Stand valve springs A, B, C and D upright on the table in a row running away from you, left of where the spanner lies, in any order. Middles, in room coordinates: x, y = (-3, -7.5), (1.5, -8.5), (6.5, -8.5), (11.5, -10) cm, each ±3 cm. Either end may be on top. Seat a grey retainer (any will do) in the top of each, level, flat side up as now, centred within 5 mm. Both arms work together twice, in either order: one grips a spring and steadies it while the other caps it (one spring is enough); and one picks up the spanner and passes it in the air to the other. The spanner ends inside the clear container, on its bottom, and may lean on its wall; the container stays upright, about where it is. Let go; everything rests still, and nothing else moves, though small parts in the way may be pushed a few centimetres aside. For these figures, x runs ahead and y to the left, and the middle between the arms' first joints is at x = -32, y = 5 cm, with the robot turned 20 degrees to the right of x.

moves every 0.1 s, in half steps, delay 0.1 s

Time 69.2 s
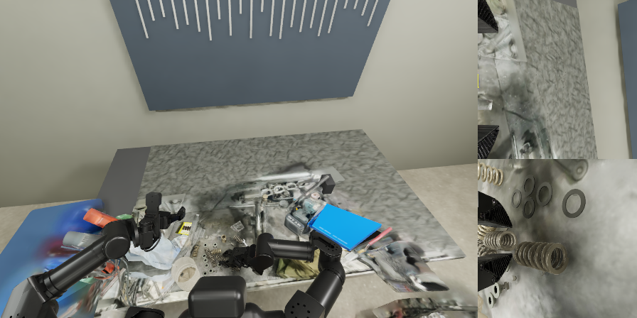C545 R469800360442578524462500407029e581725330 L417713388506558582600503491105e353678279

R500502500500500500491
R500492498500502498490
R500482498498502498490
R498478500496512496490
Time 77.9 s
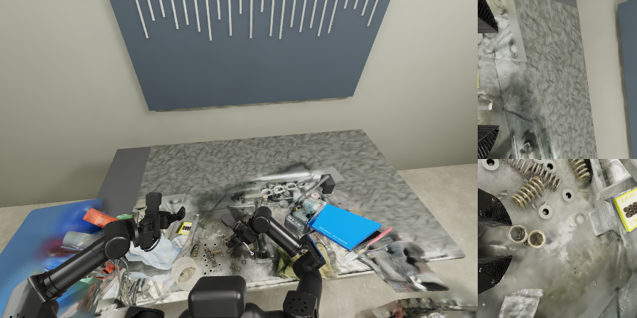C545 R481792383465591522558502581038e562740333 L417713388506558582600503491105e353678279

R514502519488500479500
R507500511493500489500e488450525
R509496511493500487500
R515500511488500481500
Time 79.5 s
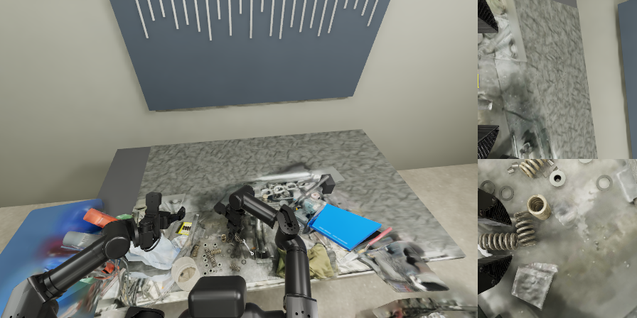C545 R486792389497600501559501580038e540708349 L417713388506558582600503491105e353678279

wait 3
R502500498500488500500
R504500498500478498500
R500498496500468498500
R501498494500460498500e508446501
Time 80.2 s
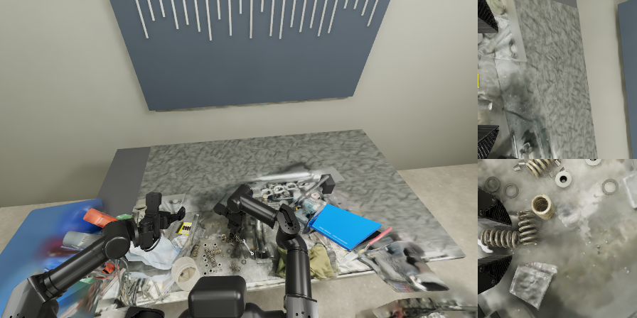C545 R487793390498600501551501586038e540706349 L417713388506558582600503491105e353678279

R503498494500458498500e508436501
R514498501503460494500
R512498499501460494500
R507500495500458496500
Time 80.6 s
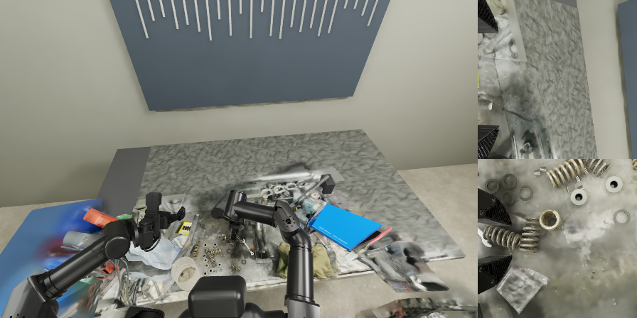C545 R487792389498600500524501597038e542696349 L417713388506558582600503491105e353678279

R509500495500460496500
R509500493500460496500
R507500495500460496500
R507500495500460496500
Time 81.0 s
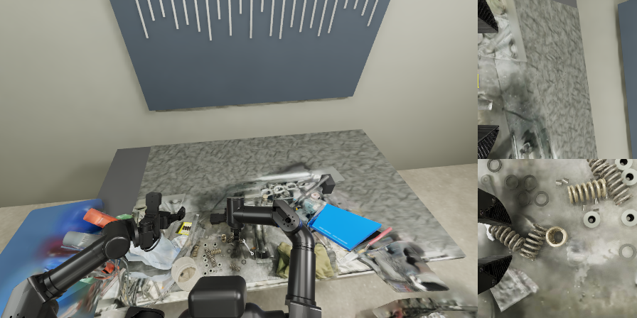C545 R488792389500600500495500600038e544690348 L417713388506558582600503491105e353678279

R507500495500460496500
R507500495500460498500e520494496
R507500495500462498500e522500496
R505502490498462498500
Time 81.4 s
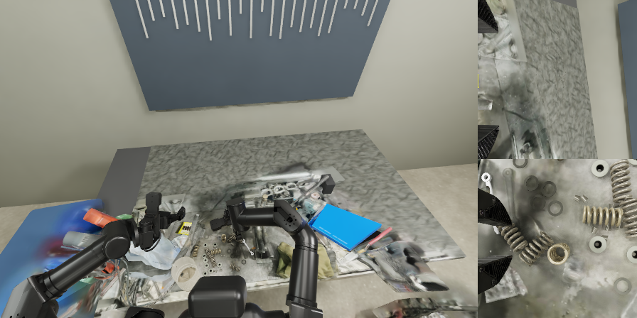C545 R489791389502600502466499594038e547687347 L417713388506558582600503491105e353678279

R503504488498460498500
R505500494500460498500
R507500495500460498500
R507500495502462498500
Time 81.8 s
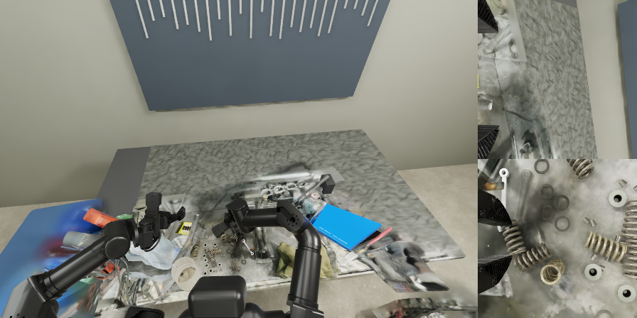C545 R489792388503600502441500581038e550685346 L417713388506558582600503491105e353678279

R507500493502462496500
R505500492500460496500e518506498
R505500494500460498500e520510498
R503504492500462500500
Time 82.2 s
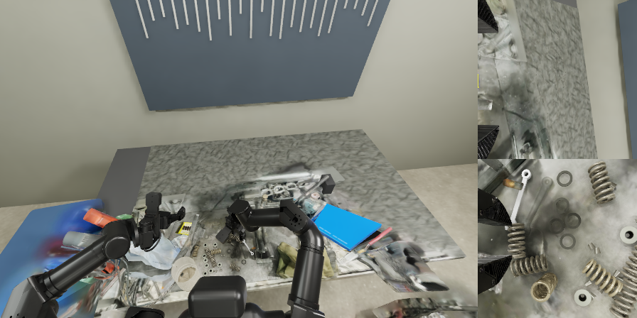C545 R490791387504600505420500560038e552684346 L417713388506558582600503491105e353678279

R505502494500462498500
R506500497500462498500
R506498499502462498500
R504500498502462500500
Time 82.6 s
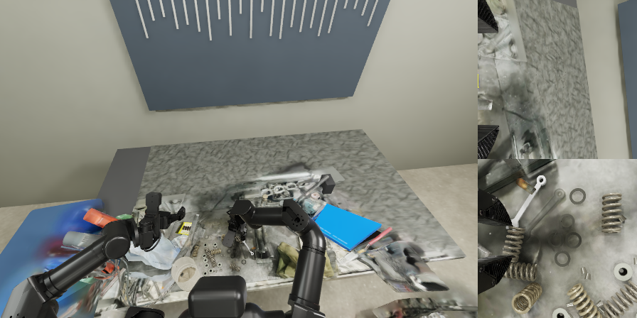C545 R491791386503600507406500535038e554685345 L417713388506558582600503491105e353678279

R504500498502462500500
R506500499502462498500
R504498498502462498500
R502498498502460500500e504508500
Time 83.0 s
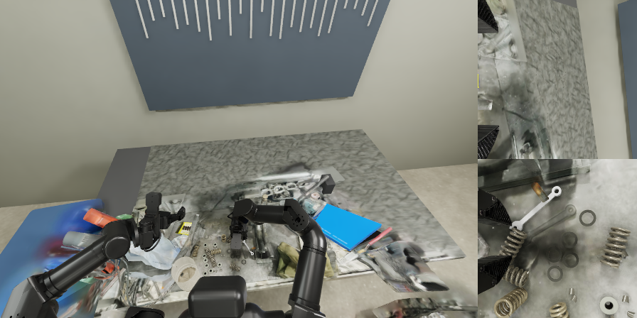C545 R492791386501600509400500507038e555684345 L417713388506558582600503491105e353678279

R502498498502460500500e504510500
R500500496500462502500
R500500496502462500500
R502500496502462500500
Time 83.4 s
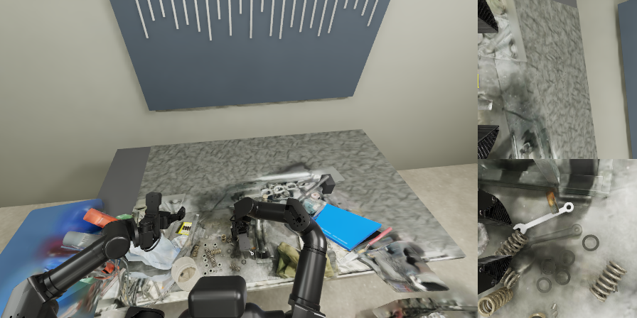C545 R493791386498599510403500478038e555685345 L417713388506558582600503491105e353678279

R499500494502460500500
R500498498502460500500
R498496496502460502500
R500496498502462502500
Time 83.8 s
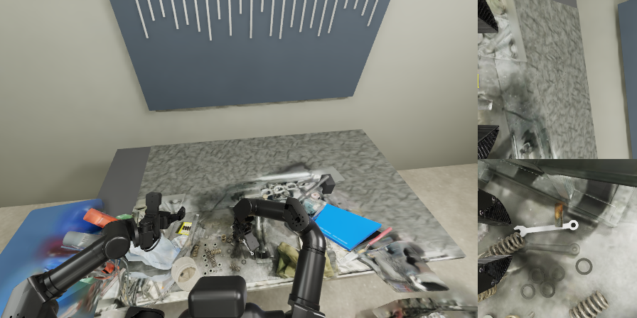C545 R494791385494599511413500450038e554684345 L417713388506558582600503491105e353678279

R500496496502462500500
R500498496502462500500
R497498494500460502500
R497498492500460502500
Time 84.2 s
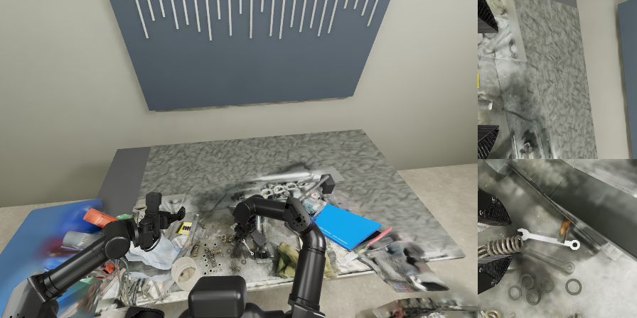C545 R494791385490599510431501428038e554684345 L417713388506558582600503491105e353678279

R499500494500478502500e508510501
R497502492e506512501
R497502494
R498502496
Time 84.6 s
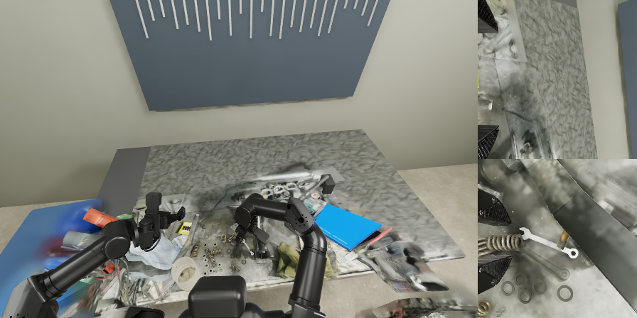C545 R494791385488599509441500420038e555685345 L417713388506558582600503491105e353678279

R500502496
R500502496
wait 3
R500528498
R500554498
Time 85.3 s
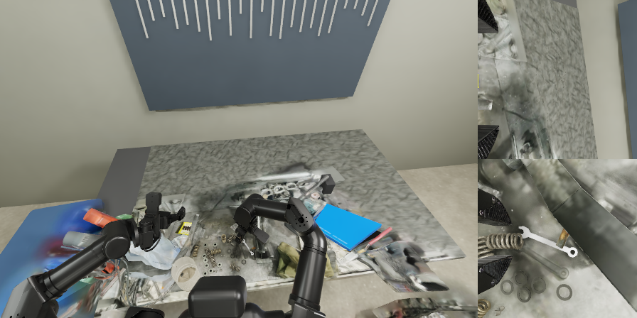C545 R494791384488599509441500419038e555686345 L417713388506558582600503491105e353678279

R501552494
R500534496
R500518502
R500514502
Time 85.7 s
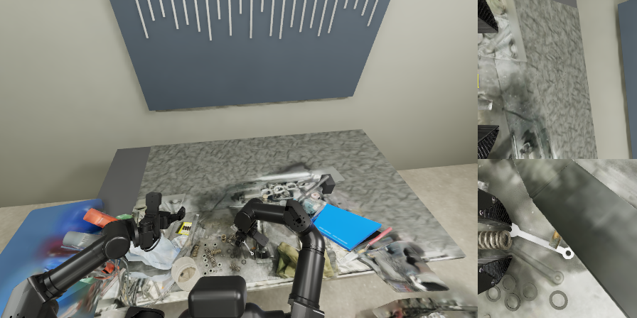C545 R494799384488599508441500419038e554690346 L417713388506558582600503491105e353678279

R500508502500500498478
R500504500500500498478
R500500500500500500484
R500500500500500500490
